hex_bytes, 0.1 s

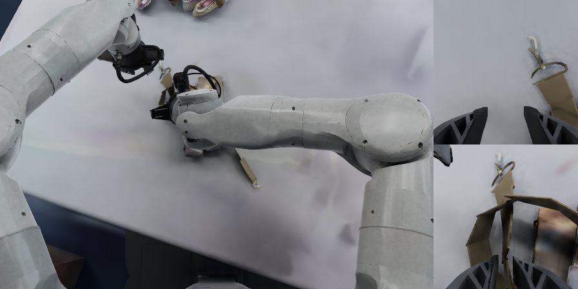R -99 816 300, -30 86 42, 95 21 25, 12. L -189 789 382, 3 100 3, 100 -3 -1, 32. Camera 869, 0 97 24, 100 0 0

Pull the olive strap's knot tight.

800800800800800800FFF7FF85281E8057C0719962
